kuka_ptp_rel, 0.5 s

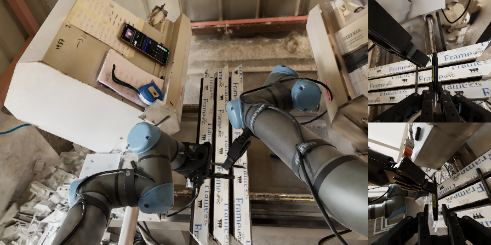R joints -66 -115 -89 -98 137 -52, 455 20 282, -61 54 -58, 56 -22 -80, 32. L joints -79 -80 -131 -51 64 110, 436 81 261, 18 -43 -89, -95 14 -26, 13. Camera 3 9 1060, 61 16 -78, 9 -99 -13

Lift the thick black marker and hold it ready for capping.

R: PTP_REL {A1 0.29, A2 0.12, A3 -0.62, A4 0.77, A5 0.22, A6 0.43}
R: GRIP(32.2)
L: PTP_REL {A1 -0.05, A2 -0.10, A3 0.50, A4 0.46, A5 -0.68, A6 -0.98}
L: GRIP(0.0)
